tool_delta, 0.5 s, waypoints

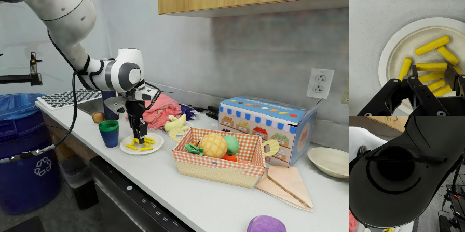R -152 395 729, 0 100 -2, -54 2 84, 45. Camera 432, -1 38 92, 100 3 0

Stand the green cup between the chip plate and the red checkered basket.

R493500507498499501511
